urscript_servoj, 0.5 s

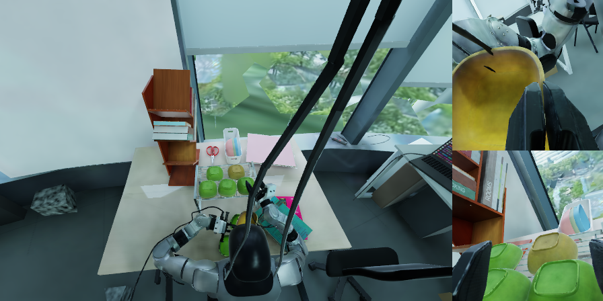R joints -35 -34 7 -33 76 27 -36, 366 -77 263, 94 33 11, 34 -85 -40, 69. L joints -46 72 -48 -28 -59 -21 -51, 158 -2 220, -29 -96 -2, -89 28 -36, 2. Camera -115 66 1021, 67 -3 -74, -6 -100 -1
servoj([-0.6160, -0.5911, 0.1157, -0.5791, 1.3265, 0.4642, -0.6310]) # right
rq_move(46) # right
servoj([-0.8057, 1.2639, -0.8439, -0.4842, -1.0380, -0.3661, -0.8899]) # left
rq_move(250) # left

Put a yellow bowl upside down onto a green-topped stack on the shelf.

servoj([-0.4199, -0.5253, 0.0279, -0.6849, 1.3096, 0.2891, -0.3581]) # right
servoj([-0.7377, 1.3864, -0.7202, -0.5896, -1.3439, -0.4139, -0.7119]) # left
rq_move(255) # left
